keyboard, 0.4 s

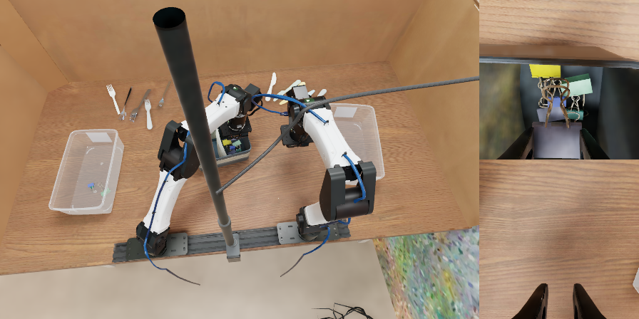R 164 801 474, -1 99 16, 100 0 10, 19. L -40 873 548, -12 99 9, 96 9 27, 31. Camera 965, -2 89 46, 100 2 0

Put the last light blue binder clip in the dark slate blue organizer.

L> f10 x4
